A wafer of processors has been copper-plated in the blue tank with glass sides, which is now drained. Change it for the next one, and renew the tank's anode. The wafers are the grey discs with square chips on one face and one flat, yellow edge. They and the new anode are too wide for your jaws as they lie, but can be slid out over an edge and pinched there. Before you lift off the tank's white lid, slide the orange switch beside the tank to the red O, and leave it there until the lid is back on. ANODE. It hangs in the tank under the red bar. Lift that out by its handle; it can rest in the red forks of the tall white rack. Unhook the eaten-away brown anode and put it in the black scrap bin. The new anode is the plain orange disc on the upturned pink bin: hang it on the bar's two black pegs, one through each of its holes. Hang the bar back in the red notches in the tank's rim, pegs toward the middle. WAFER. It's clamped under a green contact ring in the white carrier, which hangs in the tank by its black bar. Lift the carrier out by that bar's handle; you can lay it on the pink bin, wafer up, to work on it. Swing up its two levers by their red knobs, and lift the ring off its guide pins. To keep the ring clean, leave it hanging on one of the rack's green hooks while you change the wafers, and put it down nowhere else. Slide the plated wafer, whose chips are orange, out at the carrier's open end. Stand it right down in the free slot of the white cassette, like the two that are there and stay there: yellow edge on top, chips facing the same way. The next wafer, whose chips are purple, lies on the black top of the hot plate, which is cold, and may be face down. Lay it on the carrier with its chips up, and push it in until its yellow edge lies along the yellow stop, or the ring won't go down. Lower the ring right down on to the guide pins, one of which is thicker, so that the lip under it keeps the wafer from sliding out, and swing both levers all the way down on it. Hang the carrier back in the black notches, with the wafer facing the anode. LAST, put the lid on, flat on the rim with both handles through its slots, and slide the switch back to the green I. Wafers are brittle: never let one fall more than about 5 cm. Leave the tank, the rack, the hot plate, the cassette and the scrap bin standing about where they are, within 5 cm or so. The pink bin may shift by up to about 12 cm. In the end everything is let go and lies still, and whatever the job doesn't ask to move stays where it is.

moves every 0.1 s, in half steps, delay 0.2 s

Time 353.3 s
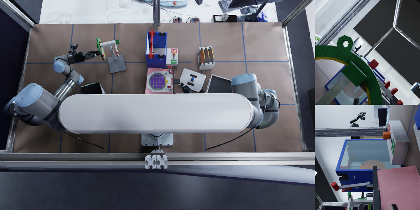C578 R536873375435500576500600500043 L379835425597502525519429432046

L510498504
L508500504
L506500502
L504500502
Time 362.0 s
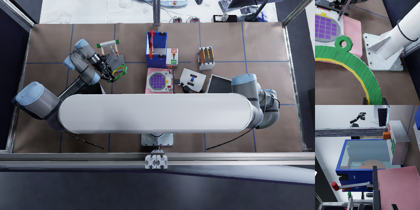C578 R536873375435500576500600500043 L412826364546575453485454413022

L559636524546534550490
L569622531550530544490
L579604535552528538490
L587588537551524530490
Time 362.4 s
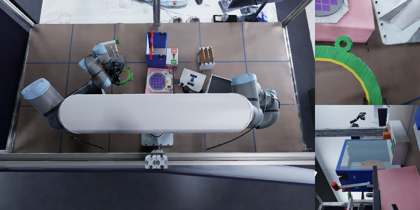C578 R536873375435500576500600500043 L417845365519590461481464409022

L593572536551520524490
L595556534549516518490
L591542530545514512490
L583530525538510509490
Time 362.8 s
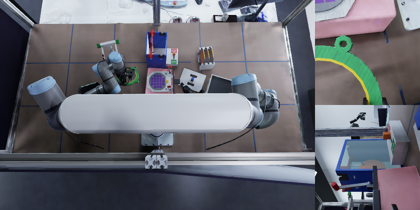C578 R536873375435500576500600500043 L426856369503598479475481405022

L571520519530508505490
L553514514522506503490
L534508509514504501490
L520504505508502502490
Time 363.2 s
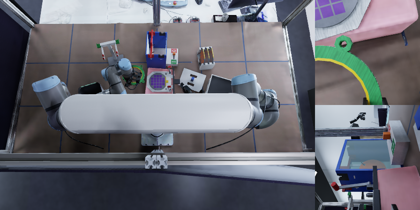C578 R536873375435500576500600500043 L436860372498600495471495405022

L510502504
L506502502
hold
hold
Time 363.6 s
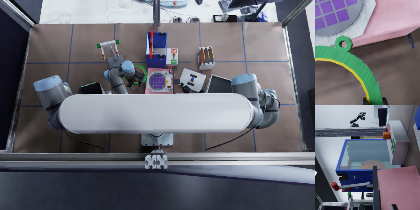C578 R536873375435500576500600500043 L440861372497600500469499405022

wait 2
L522502497500502498490
L584510489500508498490
L663514472500514496490
L732512451500520494490
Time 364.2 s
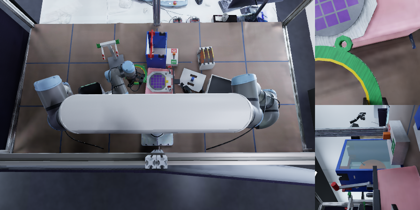C578 R536873375435500576500600500043 L441862372497600500469499405022

L702510454500518494490
L712500444498518494490
L676496447498514494490
L629494461498510496490
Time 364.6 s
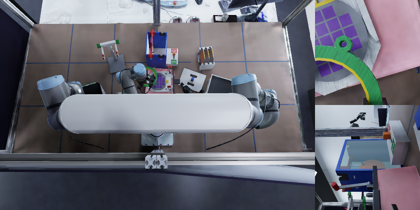C578 R536873375435500576500600500043 L462863368499600501463500407022

L583494473500506498490
L545496484
L522498491
L510498496
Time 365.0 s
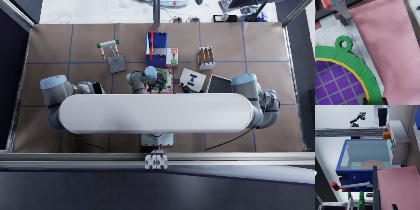C578 R536873375435500576500600500043 L479863363500600500459500409022

L504500498
hold
hold
hold
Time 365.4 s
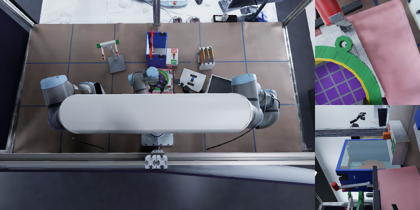C578 R536873375435500576500600500043 L481863362500600500458500409022

hold
L500506502
L500518502502500500490
L500526502
L498524502
L498518500
L498512500
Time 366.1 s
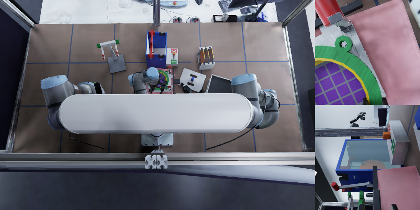C578 R536873375435500576500600500043 L482864363501600501458501409022

L498506500
L498504500
hold
hold
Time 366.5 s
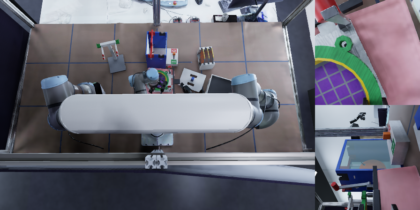C578 R536873375435500576500600500043 L482866363500600501458501409022

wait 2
L500502500
L500506500
L500506500
L500510500
L500512500
L500512500
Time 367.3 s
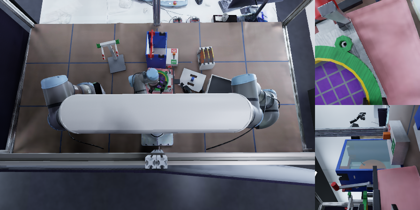C578 R536873375435500576500600500043 L481867363500600501458501409022

L502512500
L502510500
L502510500
L500510500
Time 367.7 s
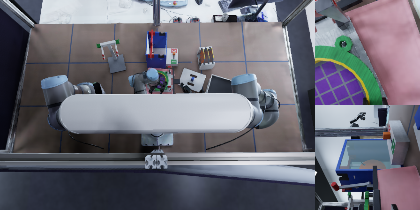C578 R536873375435500576500600500043 L481868363500600501458501409022

L500510500
L500508500
L500508500
L500508500
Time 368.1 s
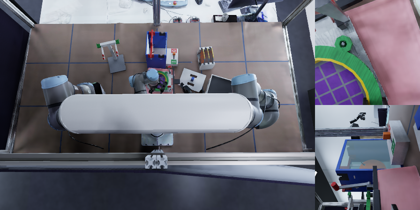C578 R536873375435500576500600500043 L481869363500600501458501409022

L500508500
L500508498
L500508498
L502508498
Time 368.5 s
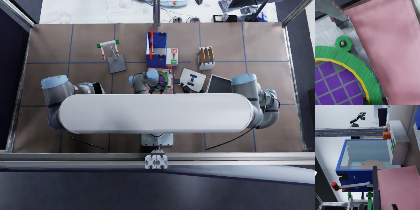C578 R536873375435500576500600500043 L481870363500600501458501409022

L502508500
L502508500
L500506500
hold
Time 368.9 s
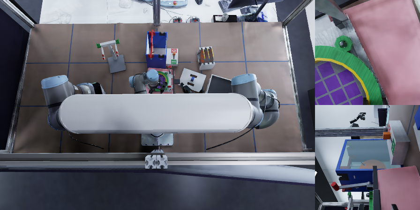C578 R536873375435500576500600500043 L481871363500600501458501409022

hold
hold
L500500500502500500520
L500500500500500500520
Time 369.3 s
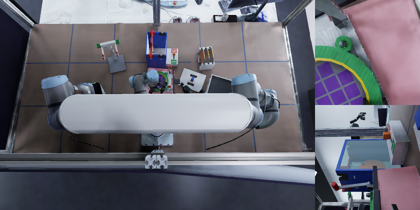C578 R536873375435500576500600500043 L481871363500600501458501409022

L500500500500500500520
L500500500500500500520
L500500500500500500520
hold
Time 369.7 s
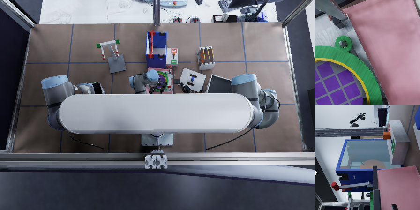C578 R536873375435500576500600500043 L481871363500600501458501409030

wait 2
L502476500
L500432500
L500410500
L500416502
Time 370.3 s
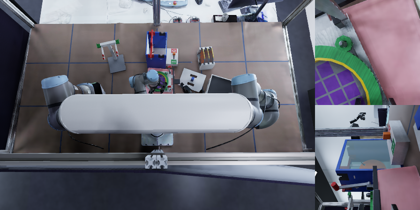C578 R536873375435500576500600500043 L481871362500600501458501409042

L500438502
L500464502
L500480502
L502488502
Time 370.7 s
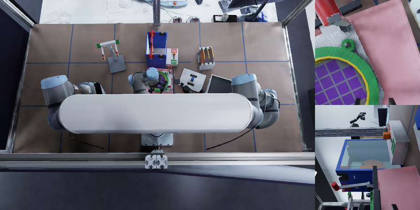C578 R536873375435500576500600500043 L481862362500600501458501409042

L502494502
hold
hold
hold
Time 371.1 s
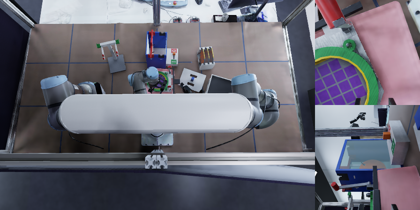C578 R536873375435500576500600500043 L481860362500600501458501409042

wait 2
L518488505500494498500
L561448520500476494500
L615392536500454488500
L658338548497434482500
L636356541497442484500
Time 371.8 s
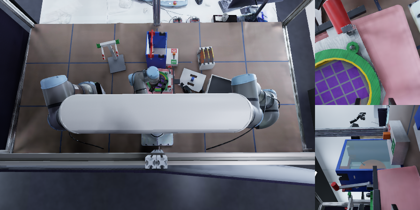C578 R536873375435500576500600500043 L484858363501600501461502408042

L638342539497440484500
L609366530497452486500
L579400521498464490500
L551434514498478494500
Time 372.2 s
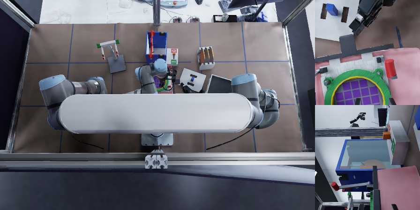C578 R536873375435500576500600500043 L501841369508600502485503401042

L526464507498488496500
L512482504500494498500
L504492502
L502496500
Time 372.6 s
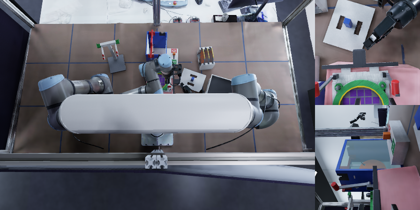C578 R536873375435500576500600500043 L509831371511599502497502400042

hold
L525520479498498508500
L570560437495496520500
L591580410495494526500
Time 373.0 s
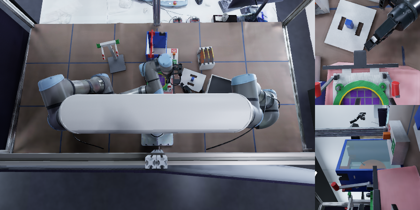C578 R536873375435500576500600500043 L509830371511599502498503400042

L581572419495496522500
L558550438497498516500
L533530463498500508500
L515516479
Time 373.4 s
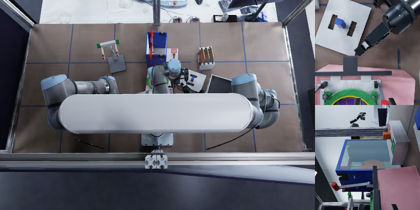C578 R536873375435500576500600500043 L518837363503600501500501400042

L508510488
L502506492
L502504496
hold
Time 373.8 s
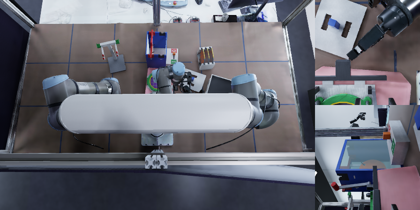C578 R536873375435500576500600500043 L521840360500600500500500400042

hold
hold
hold
L496504502500500500460
L494510502500498500460
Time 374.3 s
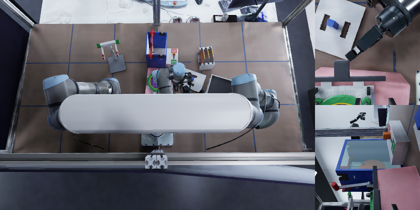C578 R536873375435500576500600500043 L521840360500600500500500400042

L492516500500498500460
L492520500
L492522500500498502467
L492522500500500500481
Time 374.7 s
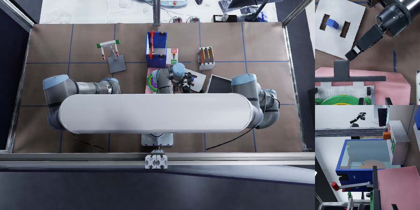C578 R536873375435500576500600500043 L521841360501600500500500400026

L482520501500500502495
L474520501
L464514499
L458508500
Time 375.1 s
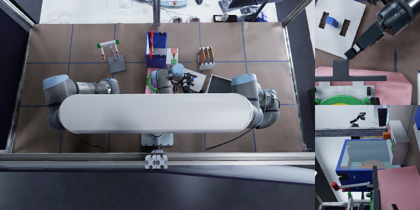C578 R536873375435500576500600500043 L520843360500600500500500400000

L456504500
L454502502
L452504502
L454504504
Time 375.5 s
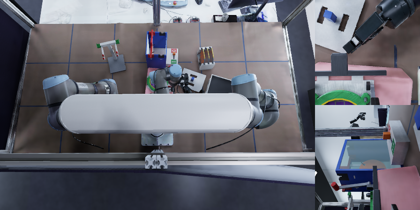C578 R536873375435500576500600500043 L516845359500600500500500400000

L454506504
L452508504
L458510502
L456512502
